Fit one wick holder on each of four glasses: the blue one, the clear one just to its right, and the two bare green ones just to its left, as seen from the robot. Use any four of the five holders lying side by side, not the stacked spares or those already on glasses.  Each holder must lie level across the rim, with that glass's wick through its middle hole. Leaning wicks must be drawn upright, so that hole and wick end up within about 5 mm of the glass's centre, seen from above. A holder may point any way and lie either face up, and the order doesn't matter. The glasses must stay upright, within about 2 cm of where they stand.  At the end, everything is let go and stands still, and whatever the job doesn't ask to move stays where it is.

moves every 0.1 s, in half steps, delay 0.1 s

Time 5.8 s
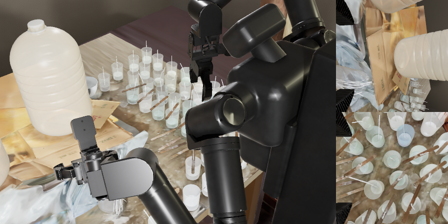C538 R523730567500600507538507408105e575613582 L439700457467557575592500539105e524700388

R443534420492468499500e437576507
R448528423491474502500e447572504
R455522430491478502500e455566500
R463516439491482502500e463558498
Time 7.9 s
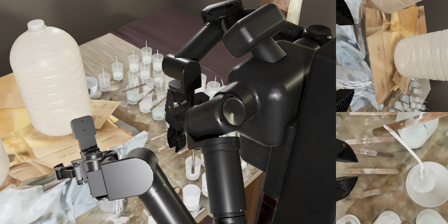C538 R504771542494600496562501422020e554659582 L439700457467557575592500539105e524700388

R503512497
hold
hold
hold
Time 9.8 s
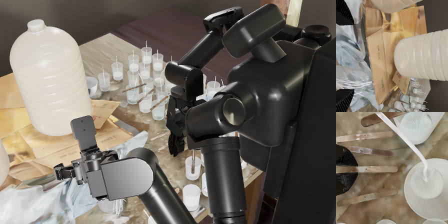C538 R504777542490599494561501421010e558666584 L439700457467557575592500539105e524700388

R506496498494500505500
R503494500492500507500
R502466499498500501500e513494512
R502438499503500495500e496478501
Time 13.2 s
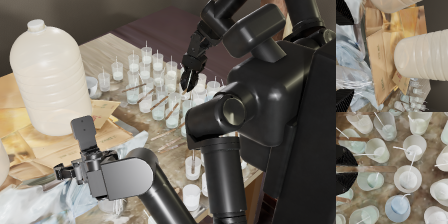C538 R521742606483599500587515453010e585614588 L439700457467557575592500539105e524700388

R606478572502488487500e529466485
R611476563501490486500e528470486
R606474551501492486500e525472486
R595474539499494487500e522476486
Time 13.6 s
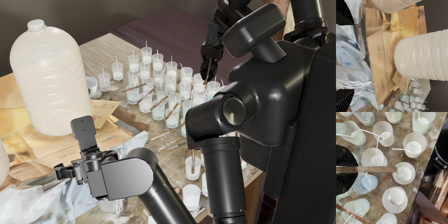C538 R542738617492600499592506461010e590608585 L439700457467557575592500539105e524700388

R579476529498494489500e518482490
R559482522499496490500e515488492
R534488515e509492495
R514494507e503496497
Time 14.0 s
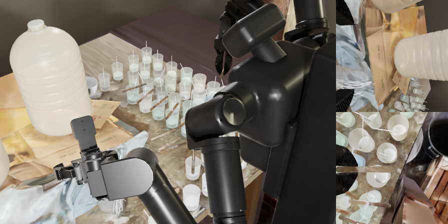C538 R555735621499600497593500463010e593605584 L439700457467557575592500539105e524700388

R503498503
hold
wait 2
R500530503
R498562504
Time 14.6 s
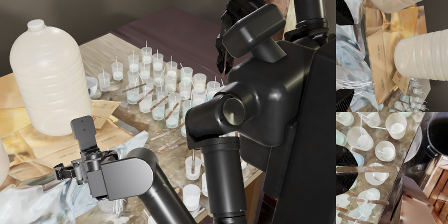C538 R555736622498600498593501463010e593606585 L439700457467557575592500539105e524700388

R503568500
R503558500
R500532500
R500512500
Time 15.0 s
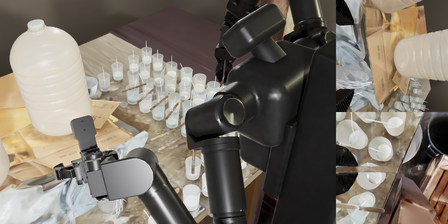C538 R555747622499600497593500463010e590612588 L439700457467557575592500539105e524700388

R497500503
hold
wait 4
R489504502
R478508506
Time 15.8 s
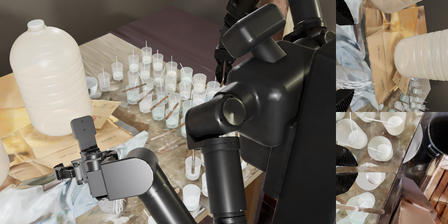C538 R554747622499600497593500463010e589613589 L439700457467557575592500539105e524700388

R483506505
R494502502
hold
hold
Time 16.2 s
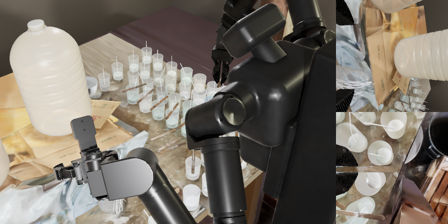C538 R552748623499600498593500463010e588614589 L439700457467557575592500539105e524700388

R499502498
R499504498
R500506497
R497506497
R500508497
R502508496
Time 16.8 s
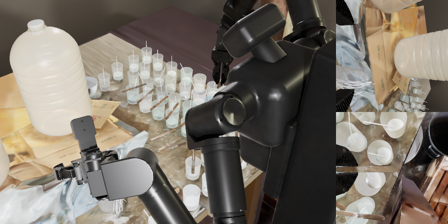C538 R552749622499600498593500463010e587615589 L439700457467557575592500539105e524700388

R503506497
hold
hold
hold
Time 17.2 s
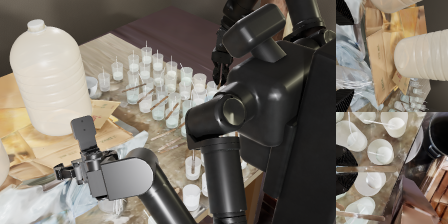C538 R552750622499600498593500463010e587615590 L439700457467557575592500539105e524700388

hold
R503506497
R506512495
R515516487
R522514483
R524512482
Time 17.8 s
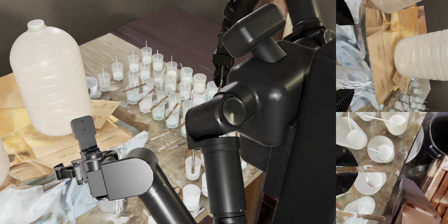C538 R554753620499600498593500464010e587616590 L439700457467557575592500539105e524700388

R521510484
R515512487
R512514492498500501500
R506516498
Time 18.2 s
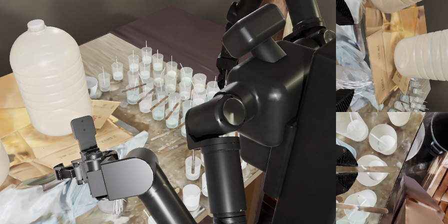C538 R557755617498600498593501464010e587616590 L439700457467557575592500539105e524700388

R504518499
R500510500
hold
hold
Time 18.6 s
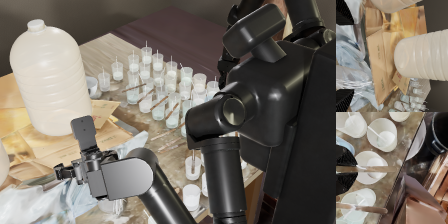C538 R558758617499600497593500464010e587617591 L439700457467557575592500539105e524700388

hold
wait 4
R498500501500500500508
R500500500500500500508
R502500499499500498506
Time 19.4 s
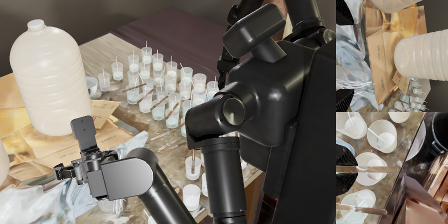C538 R557758617498600497593501464015e587617591 L439700457467557575592500539105e524700388

hold
hold
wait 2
R499456496
R498412494
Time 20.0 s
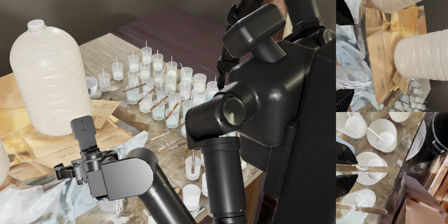C538 R558755616500600495593499464017e587615589 L439700457467557575592500539105e524700388

R463416482503510503500
R435446462503518503500
R415474439498518501500
R407490436498522501500
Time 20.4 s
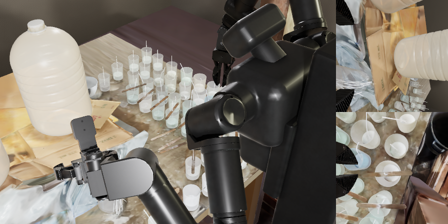C538 R547743609497600496588501452017e585607583 L439700457467557575592500539105e524700388

R405498431498522501500
R407500430498520501500e462514493
R407498433498520501500e467520499
R401496430496522501500
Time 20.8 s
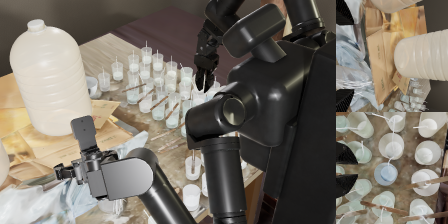C538 R530742598496600496579501439017e577607580 L439700457467557575592500539105e524700388

R416498443498518501500
R432500456501514502500e472524501
R467500478500506500500e495520512
R485500486
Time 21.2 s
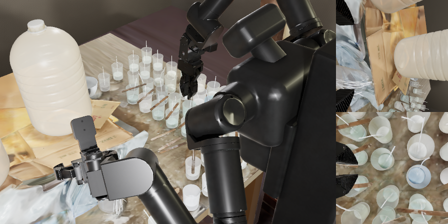C538 R515742587495600495570500429017e570611578 L439700457467557575592500539105e524700388

hold
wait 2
R494502500e497504500
R479504489503498500500e490514504
R458508476504496499500e480530507
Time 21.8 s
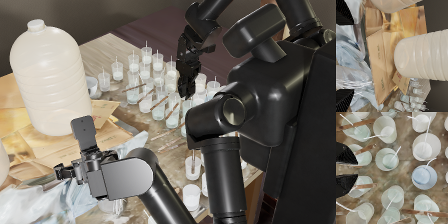C538 R513742587495600496571501429017e568614580 L439700457467557575592500539105e524700388

R435508459504494502500e471546512
R423506448503498503500e467558513
R418500439501502504500e465566512
R419492441500506506500e467570511
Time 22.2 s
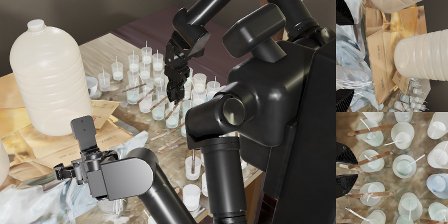C538 R500743579494600500571504430017e563624582 L439700457467557575592500539105e524700388

R427486441497512505500e470572508
R441482448493516504500e474570507
R456482456491518502500e480564504
R472484468490518501500e486554502
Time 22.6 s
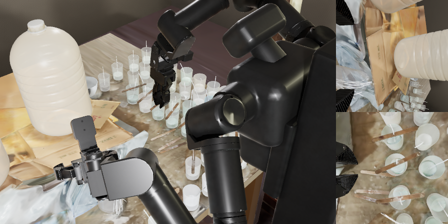C538 R488739570492600499563504422017e558637583 L439700457467557575592500539105e524700388

R485488476492516499500e490542501
R492492485493510498500e494526500
R495498491e497512500
R499500496
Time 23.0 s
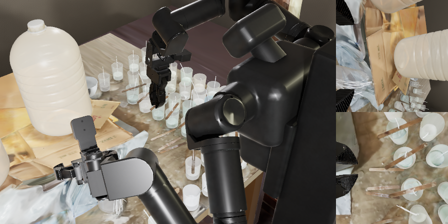C538 R486738568493600495557500418017e557643584 L439700457467557575592500539105e524700388

hold
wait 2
R499542498
R499586498500500503500
R506610498
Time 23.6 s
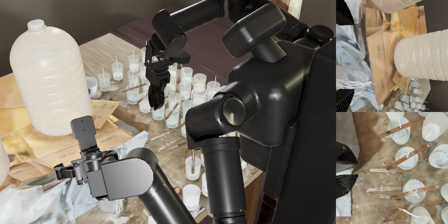C538 R485745567491599495557501418017e556648584 L439700457467557575592500539105e524700388

R510610499
R506606500
R507604499
R507582499
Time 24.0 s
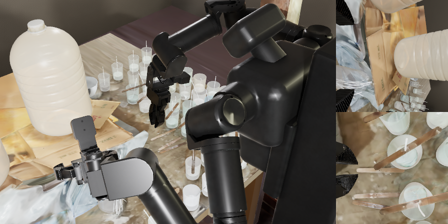C538 R485766567491599495557501418017e555660583 L439700457467557575592500539105e524700388

R507562499
R501532502
R503512500e504516502
Re505510503
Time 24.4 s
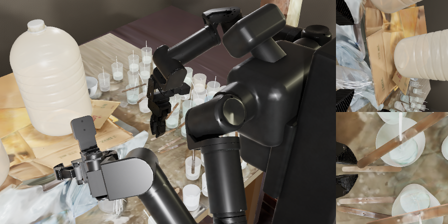C538 R486774568492600496557501418017e554666581 L439700457467557575592500539105e524700388

R502502496
hold
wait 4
R500508500
R503514500
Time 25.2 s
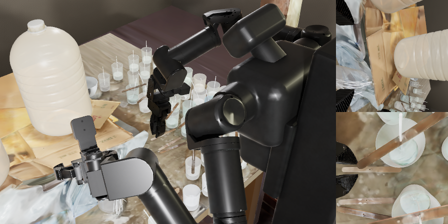C538 R486774567491599495556500417017e554667581 L439700457467557575592500539105e524700388

R503514500
R500512500
R500510500
R502510496
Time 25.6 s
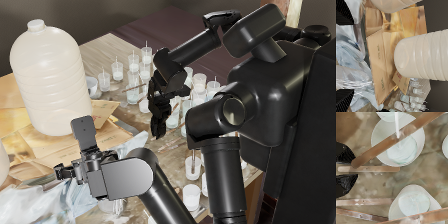C538 R486776567492600494556500417017e555668581 L439700457467557575592500539105e524700388

R500508497498500501491e507516502
R503508497498500501492e507516502
R500500500500500500494
R500500500
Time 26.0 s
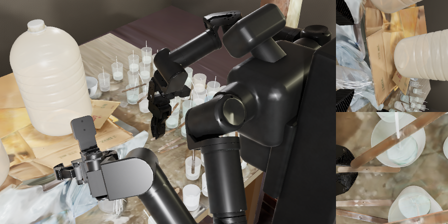C538 R486777568491599495557501418010e555669581 L439700457467557575592500539105e524700388

hold
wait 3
R500502500
R502504499500498503500
R502502499
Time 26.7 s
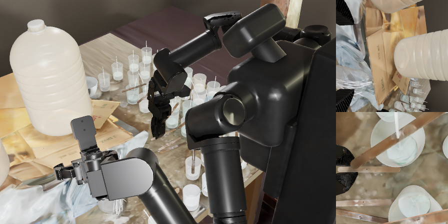C538 R486777568491599495557501418009e555669581 L439700457467557575592500539105e524700388

R500500500497500505500
R500498500494500508500
R500496500494500508500
R500472494498500501500
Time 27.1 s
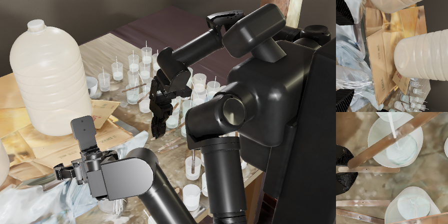C538 R486776568486599492557501418009e558669584 L439700457467557575592500539105e524700388

R498448489503500495500e493482498
R491418481e493470501
R492404470
R497392479
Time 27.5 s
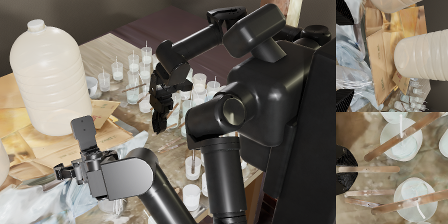C538 R488763564490599493557500418009e558664585 L439700457467557575592500539105e524700388

R501384486
R508384503
R516386518500498506500e532410525
R525392531498498504500e545402527
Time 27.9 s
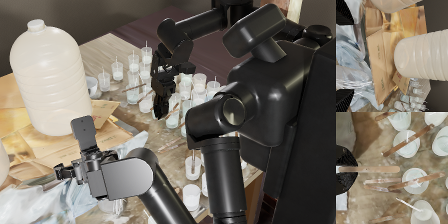C538 R491742562489599491557498418009e562652588 L439700457467557575592500539105e524700388

R527394549501498504500
R523418536
R518438527
R511466512e520460501
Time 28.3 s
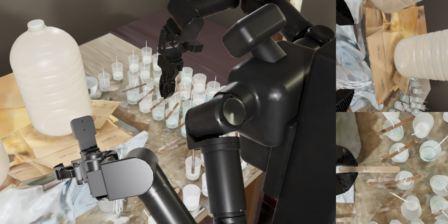C538 R496725568488599490558499419009e569639592 L439700457467557575592500539105e524700388

R501484507e509472498
R500496506
hold
hold
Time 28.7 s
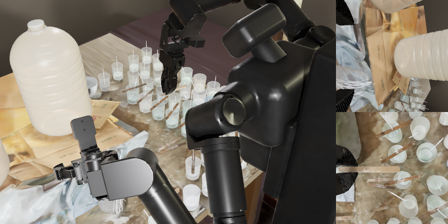C538 R496723569488599491558500419009e571635592 L439700457467557575592500539105e524700388

hold
R498500501e503498500
R498506501498498501500e503494500
R500518503499496498500e502490499
R507528508500494497500e500488497
R509536511500494497500e502484496
R516540515499494498500e503478495
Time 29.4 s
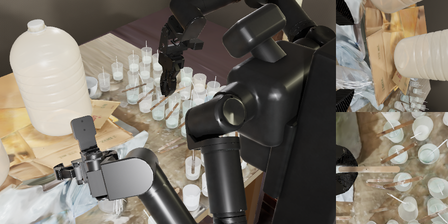C538 R496728570488599489561499421009e571633591 L439700457467557575592500539105e524700388

R521544521499494496500e505476493
R528546532499494496500e503474492
R531548539499494496500e506472492
R545544548499496496500e508468491
